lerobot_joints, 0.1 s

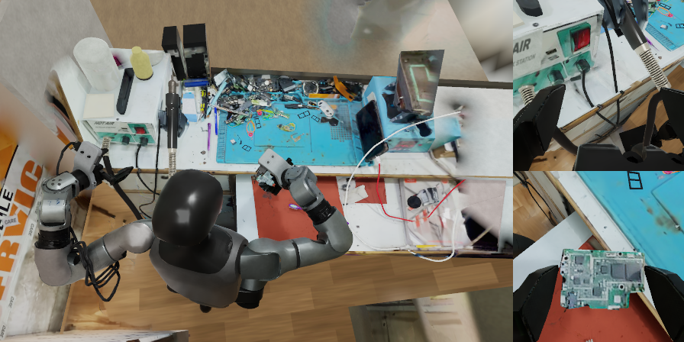R joints -55 -66 18 -32 50 75 43, 256 -101 96, 22 53 -82, 91 -41 -2, 71. L joints 60 58 108 -32 -83 63 -46, 156 287 206, 76 -28 -59, -33 -94 1, 82. Camera -58 -142 1021, 32 8 -94, 26 -97 0
{"right_j1.pos": -54.8, "right_j2.pos": -65.7, "right_j3.pos": 18.0, "right_j4.pos": -32.4, "right_j5.pos": 50.1, "right_j6.pos": 75.1, "right_j7.pos": 43.3, "right_grip.pos": 87, "left_j1.pos": 59.8, "left_j2.pos": 57.7, "left_j3.pos": 108.4, "left_j4.pos": -31.9, "left_j5.pos": -82.6, "left_j6.pos": 63.0, "left_j7.pos": -45.8, "left_grip.pos": 100}

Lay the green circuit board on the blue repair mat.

{"right_j1.pos": -64.7, "right_j2.pos": -61.6, "right_j3.pos": 29.4, "right_j4.pos": -17.2, "right_j5.pos": 42.0, "right_j6.pos": 70.4, "right_j7.pos": 49.3, "right_grip.pos": 74, "left_j1.pos": 59.8, "left_j2.pos": 57.7, "left_j3.pos": 108.4, "left_j4.pos": -31.9, "left_j5.pos": -82.6, "left_j6.pos": 63.0, "left_j7.pos": -45.8, "left_grip.pos": 100}
